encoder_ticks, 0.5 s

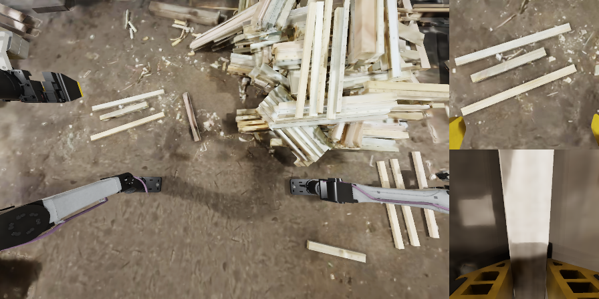R joints -92 147 133 -75 0 -92, -17 -898 17, 0 -2 -100, 0 -100 2, 23. L joints 13 77 98 -83 5 12, 278 453 302, 47 2 -88, 1 -100 -2, 94. Camera 72 1 606, 16 1 -99, 1 -100 -1
1000,3721,3565,1194,2046,1005,23,2199,2929,3162,1109,2105,2180,94

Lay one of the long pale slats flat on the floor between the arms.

1006,3702,3684,1062,2047,1011,10,2199,2929,3162,1109,2105,2180,94
